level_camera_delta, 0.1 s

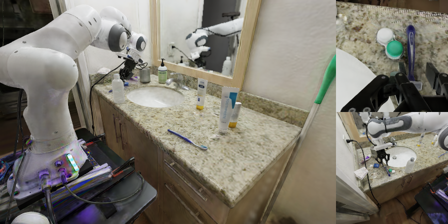R -315 336 1104, -43 81 -40, -70 -2 71, 36. Camera 386, 0 45 89, 100 -1 0

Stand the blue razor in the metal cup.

R499500501500500497499
